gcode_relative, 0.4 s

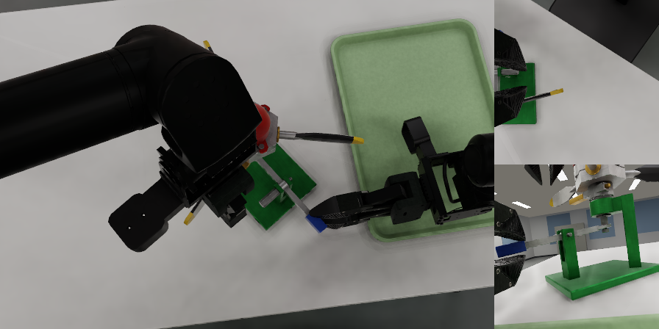R 357 -75 67, -10 99 -7, -13 -8 -99, 19. L 359 72 206, -1 0 -100, 82 57 -1, 20. Camera 151 55 1082, 28 -3 -96, -10 -99 0

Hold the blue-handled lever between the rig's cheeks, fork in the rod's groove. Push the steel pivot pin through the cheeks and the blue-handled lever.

T1 G91 G1 X-0.4 Y-0.5 Z-1.4 A0.3 B-0.1 C0.3 S51.5
T2 G91 G1 X0.0 Y0.0 Z0.0 A0.0 B0.0 C0.0 S21.2
